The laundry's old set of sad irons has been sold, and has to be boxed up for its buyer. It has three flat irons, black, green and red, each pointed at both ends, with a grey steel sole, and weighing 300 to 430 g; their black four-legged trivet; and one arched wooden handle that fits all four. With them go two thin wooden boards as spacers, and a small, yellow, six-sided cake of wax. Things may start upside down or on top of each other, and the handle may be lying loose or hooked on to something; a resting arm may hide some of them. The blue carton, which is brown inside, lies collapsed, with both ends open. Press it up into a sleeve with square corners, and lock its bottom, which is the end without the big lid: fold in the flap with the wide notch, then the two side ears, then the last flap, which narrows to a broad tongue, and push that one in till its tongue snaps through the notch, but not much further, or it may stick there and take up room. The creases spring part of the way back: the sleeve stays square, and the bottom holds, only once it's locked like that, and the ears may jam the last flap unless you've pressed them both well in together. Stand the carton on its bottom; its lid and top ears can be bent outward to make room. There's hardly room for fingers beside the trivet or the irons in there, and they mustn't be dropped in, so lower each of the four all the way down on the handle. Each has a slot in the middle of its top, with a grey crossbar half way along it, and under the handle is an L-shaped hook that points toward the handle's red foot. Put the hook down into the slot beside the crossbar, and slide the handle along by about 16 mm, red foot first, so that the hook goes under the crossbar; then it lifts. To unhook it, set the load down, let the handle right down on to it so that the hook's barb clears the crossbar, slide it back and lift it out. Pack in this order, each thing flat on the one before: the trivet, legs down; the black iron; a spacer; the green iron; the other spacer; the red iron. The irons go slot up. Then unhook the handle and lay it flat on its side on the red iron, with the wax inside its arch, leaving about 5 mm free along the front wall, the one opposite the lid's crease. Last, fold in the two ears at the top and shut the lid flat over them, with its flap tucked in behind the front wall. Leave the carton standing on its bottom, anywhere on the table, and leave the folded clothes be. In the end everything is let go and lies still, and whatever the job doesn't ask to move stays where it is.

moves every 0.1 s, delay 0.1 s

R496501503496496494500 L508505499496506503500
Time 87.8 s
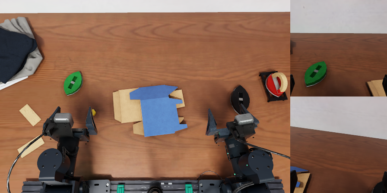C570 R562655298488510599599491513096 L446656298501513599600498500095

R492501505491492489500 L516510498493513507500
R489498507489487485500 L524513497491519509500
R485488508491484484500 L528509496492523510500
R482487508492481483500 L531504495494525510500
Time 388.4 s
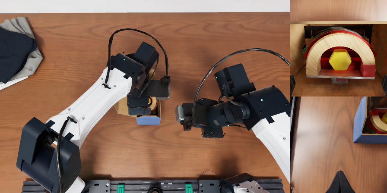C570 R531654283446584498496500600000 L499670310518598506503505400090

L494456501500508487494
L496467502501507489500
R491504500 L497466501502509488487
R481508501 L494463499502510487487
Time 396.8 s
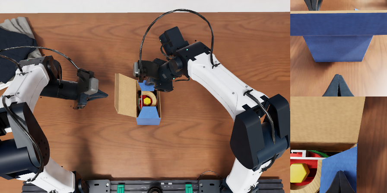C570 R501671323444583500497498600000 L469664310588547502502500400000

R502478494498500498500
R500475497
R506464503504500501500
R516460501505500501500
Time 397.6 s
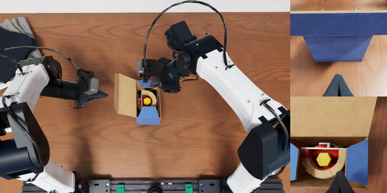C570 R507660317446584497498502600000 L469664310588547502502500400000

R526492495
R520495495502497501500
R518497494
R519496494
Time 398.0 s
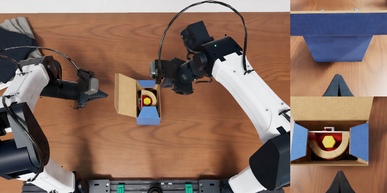C570 R515657315446584499498500600000 L469664310588547502502500400000

R517495496
R514495496
R512497497
R511497497
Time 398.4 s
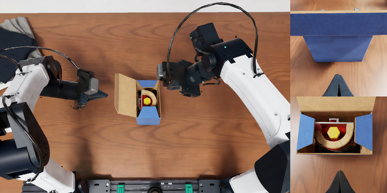C570 R520656313446584499498500600000 L469664310588547502502500400000

R512497498
R512497497
R510497498
R507497499
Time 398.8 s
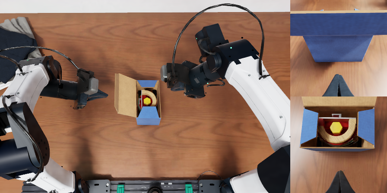C570 R522656312446584499497500600000 L469664310588547502502500400000

R504498500
R504499501
R504499501
R504499501
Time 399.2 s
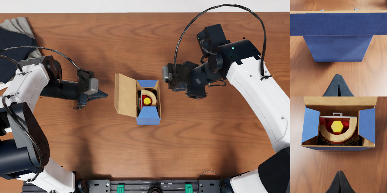C570 R523656312446584499497500600000 L469664310588547502502500400000

R503499500
R501499500
hold
hold
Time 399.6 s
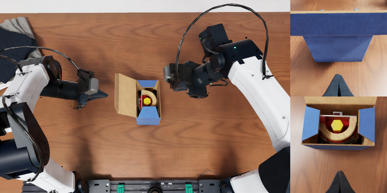C570 R524655312446584498496499600000 L469664310588547502502500400000

hold
R501500501499508498500 L515498501
R501501500498515497500 L530496501
R502501500498515496500 L528494499497500499500
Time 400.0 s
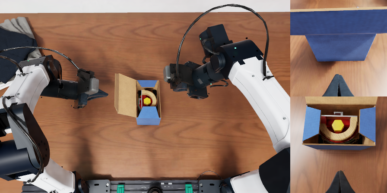C570 R524655312445584499498500600000 L470664311587548504502504400000

R504503501496519495500 L533491497493500497500
R504506502496521493500 L536493500494499497500
R504507502495525492500 L544493498494500496500
R504506502495527492500 L546491496492499494500
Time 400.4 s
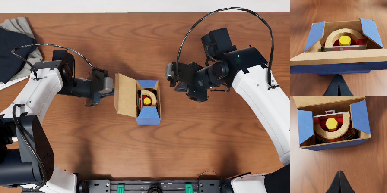C570 R525655312448585507515501599000 L481663312587549503500506400000

R505506502495528492500 L545493495491498492500
R506507503495529492500 L545495494490498490500
R507507504495530492500 L541501492488499489500
R507507504496530492500 L537507491487499488500
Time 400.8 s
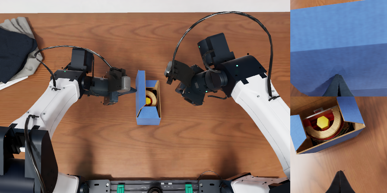C570 R526656311455588515538504592000 L495662314590543506501511401000

R507506504496530491500 L528513490487500491500
R508506504497530491500 L522518488485500494500
R508505505497531492500 L514516490487501497500
R509505506498531492500 L510515491488501499500
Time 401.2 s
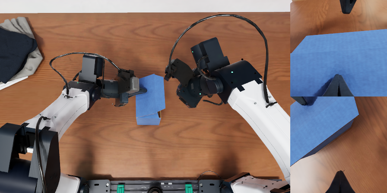C570 R527657311465591521561505579000 L502663313594534506504509400000

R509504506498531492500 L501506493491501496500
R509504505499531491500 L495498494493502493500
R509504505499531491500 L488493494494502490500
R509503507499531491500 L482489496496502487500
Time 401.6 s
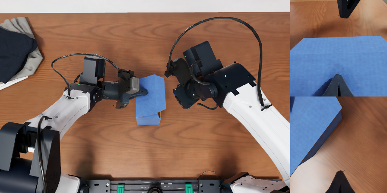C570 R528658310477594524579504561000 L502663312595531504504503400000

R509502509499531492500 L487492496497502490500
R507501511500530492500 L495496495499503493500
R505500512501530492500 L501499495499503496500
R505500512501530491500 L501502497499502498500
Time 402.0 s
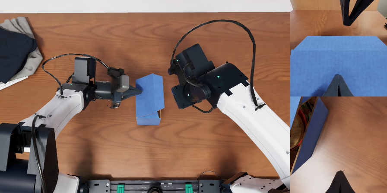C570 R530660309490597524593501538000 L498660312597523504504499400000

R505500513502530491500 L500502498
R505500513503530491500 L500503499
R503499513504522493500 L500503499
R502498513505515495500 L500503500
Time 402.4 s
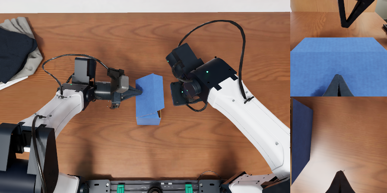C570 R532660309502598521599495514000 L498659311598521503503500400000

R494500512505509496500 L500504501
R488503510504505496500 L500503501
R485505510504504496500
R489503510504503496500
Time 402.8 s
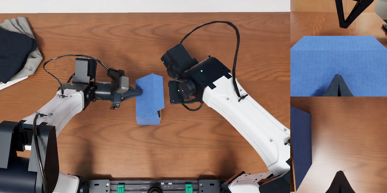C570 R530661309504598521600494506000 L498660311598521502502499400000

R491501511505503496500
R490500512505503497500
R489501512505503497500
R488502512505503497500
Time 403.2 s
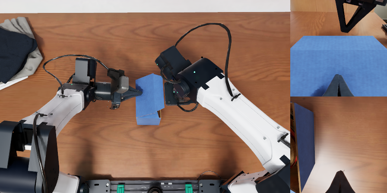C570 R528662309505598520600494506000 L498660311598521502502499400000

R488502512505503497500
R489502513505502496500
R492501513505502496500
R494500513506502497500
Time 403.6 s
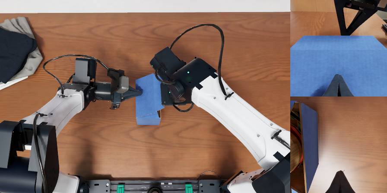C570 R525663309505598519600494505000 L498660311598521502502499400000

R496499512506502497500
R497498511505502497500
R497499510505502496500
R497499510505502496500
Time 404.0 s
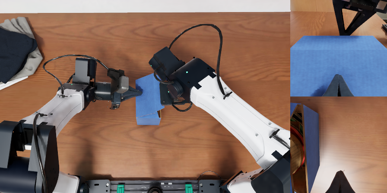C570 R525663309505598520600494505000 L498660311598521502502499400000

R498499509504502497500
R500499507503502498500
R500499505
R499499502
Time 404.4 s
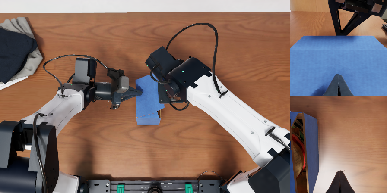C570 R524663311508597524600491503000 L498660311598521502502499400000

R499500501
hold
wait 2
R491503499
R484507499
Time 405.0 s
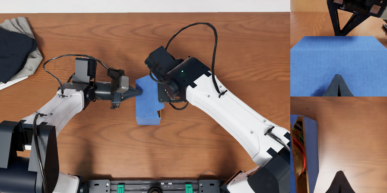C570 R524663312509597525599490503000 L498660311598521502502499400000

R486507499
R489506499
R489504500
R487504500
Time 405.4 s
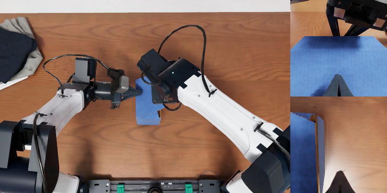C570 R519665312509597524599490504000 L498660311598521502502499400000

R486505499
R486507497
R490505497
R490505497
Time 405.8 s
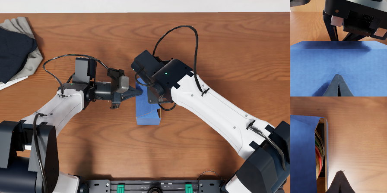C570 R517666312510596525599489503000 L498660311598521502502499400000

R488505497
R487506497
R488506497
R491505497
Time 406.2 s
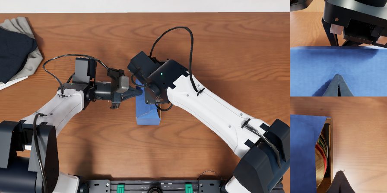C570 R515667312510596525599489503000 L498660311598521502502499400000

R493503497
R494503497
R495503498
R495503498
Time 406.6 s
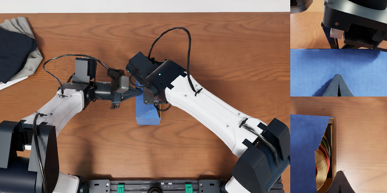C570 R514667312510596525599489502000 L498660311598521502502499400000

R495503497
R495503497
R496502498
R497501498
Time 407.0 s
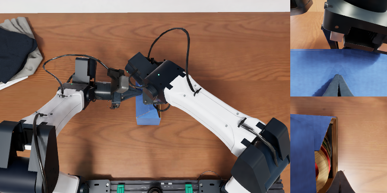C570 R513668312510596525599489502000 L498660311598521502502499400000

R498501498
R499500498
R499500498
R499500498
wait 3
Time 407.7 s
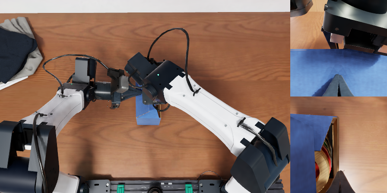C570 R513668312510596525599489502000 L498660311598521502502499400000

R499501499499500506500 L504503499
R499501500499500510500 L508506499
R502501499499500513500 L510509497
R508499497499500514500 L510515492494501502500
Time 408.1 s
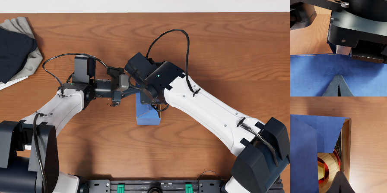C570 R510669313502597525600497503000 L498659314598520504503505400000

R509497497499500513500 L510517490492501504500
R509495497499499512500 L509517490493501506500
R509495497500499512500 L509516491495501506500
R508495497500498512500 L508514494498501506500
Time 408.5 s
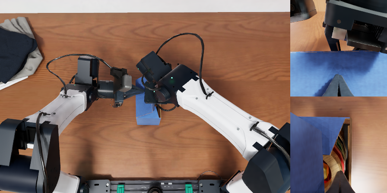C570 R510670313488596524599512501000 L500661313597523503503501400000

R509495497500498512500 L508514496499501508500
R509495497500498512500 L508514496499501509500
R510495497500498512500 L508515496500501510500
R510495496500498512500 L508516496501501510500
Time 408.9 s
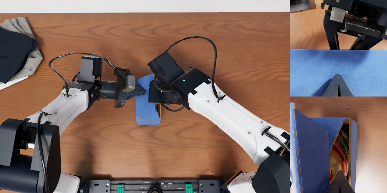C570 R510670313474594524596526500000 L501663312596528503503499400000

R509495496501498508500 L507517496501501511500
R508495496501498504500 L507518496500500511500
R508495497 L506518496500500512500
R507494498 L505519496500500512500
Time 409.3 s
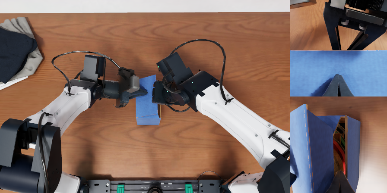C570 R511671312467592523594533500000 L502664312594535503503499400000

R508494499 L504518496500500511500
R509493499 L504517496501501510500
R508494500 L503515496500501509500
R507496499 L503515496500501507500
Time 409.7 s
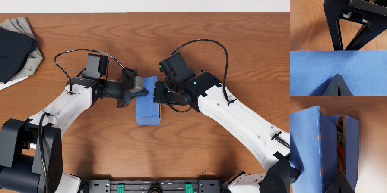C570 R512670312466591523594534501000 L503665313592540502503499400000

R506497499 L502514496500500506500
R506497499 L502514496500500505500
R506497500 L501512495499500504500
R505496500 L500511495498500503500
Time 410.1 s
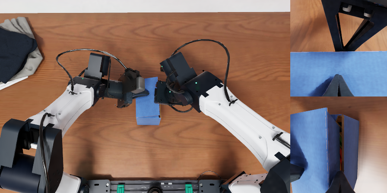C570 R513670312466591523594535501000 L503667312590544503503501400000

R504497500 L500509495
R503498500 L499507495
R502500500 L499506495
R502501500 L499505496
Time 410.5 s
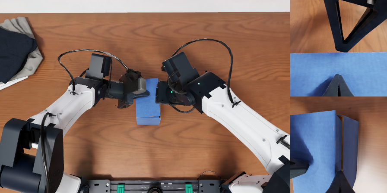C570 R513669312465591524594535503000 L504668312589546503503501400000

R502502500 L500502497
R503502501 L500500499
R503502501
R503502501
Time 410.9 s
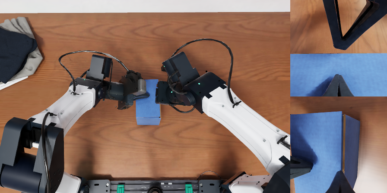C570 R513669312465591523593536503000 L504669312589546502503500400000

R503502501
R502502501
R502502500
R501502500
R501502500
R501501501
hold
R512497500
R523493498
R534488497500500498514 L500502499499500502500
R537483498501499497514 L500505499499500504500
R529485499501498498511 L501505500500500505500
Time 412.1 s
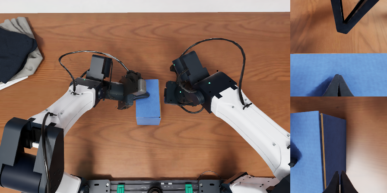C570 R522667311468592523595533500009 L504669312589546502503500400000

R525487501502497497527 L501505500500500506500
R522487501501497497526 L501507500500500506500
R520486502502497498512 L501508500500500506500
R516483505503498499500 L501508501500499507500
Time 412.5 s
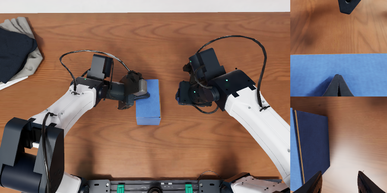C570 R532665310473594521596528500040 L504669311588547502502500400000

R511482507504498499500 L500509501499499507500
R508483507504498500500 L500509501499499507500
R507484507504498500500 L499509501499499507500
R507484507504499500500 L499510501499499507500
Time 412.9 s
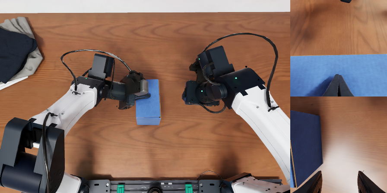C570 R537664309475595521597526501040 L504669311587549501501500400000

R506484507504499500500 L499510501500499506500
R503485507504499500500 L499513501500499509500
R501487507504499501500 L500516501499499512500
R499488507503500501500 L499516501499498511500
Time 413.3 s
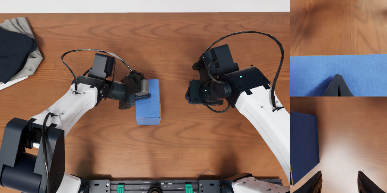C570 R539663310476595521597524502040 L505669311587550501501500400000

R499488506503500501500 L498516502499498510500
R499488506503500501500 L497516502499498509500
R499489506503500501500 L496516502499498508500
R499491505 L496516502499498508500
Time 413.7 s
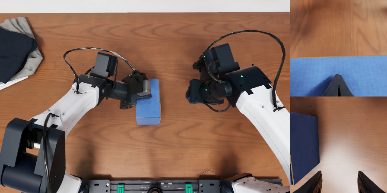C570 R539662310476594522597525502040 L505669311585552500500501400000

R499495503 L496516502499498508500
R500497501 L496516502499498508500
L496516502499498508500
L496516502499498508500
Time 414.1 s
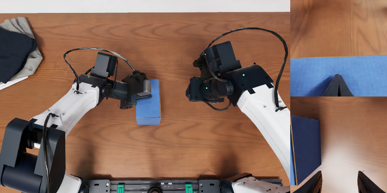C570 R539660311475594523597525503040 L505669311585552501500501400000

L496516502499498508500
L496496501499498508514
L496477501499497508505
L481466503501497508509
L466456509505497505506
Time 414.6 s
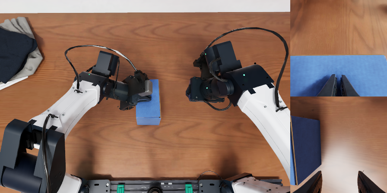C570 R539660311475594524597525503040 L504669308581558496501493400007

L460452514510499501519
L461449520516500498514
L469452517517502497507
L481459515517503496500
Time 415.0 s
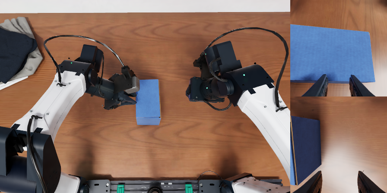C570 R539660311475594523597525503040 L491664307575565494505485401026

L484461515516502496514
L485463513514501496514
L484464513513500496507
L486466513512500496500
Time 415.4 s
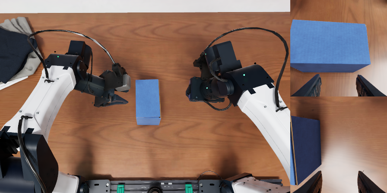C570 R539660311475594524597525503040 L486660308575566495502489401039

L489468512512500495500
L491470513512500495500
L491472511510499496500
L491471512510499496500
